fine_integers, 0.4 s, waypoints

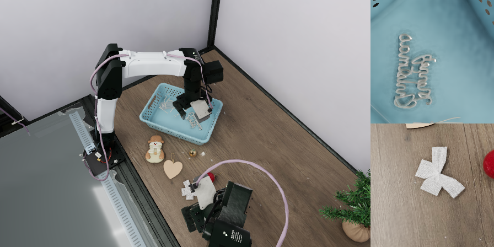R 157 -119 158, 8 56 -83, 99 -16 -2, 94. L 341 178 128, -1 -7 -100, -100 5 1, 91. Camera 29 -214 832, 31 44 -84, 82 -57 0
15682,-11921,15835,-20471,-17270,-6125,9360,34101,17843,12820,21270,-22301,731,9087

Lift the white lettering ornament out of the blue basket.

15685,-11917,15841,-20489,-17273,-6123,9400,35841,19282,13146,19908,-23284,770,9238
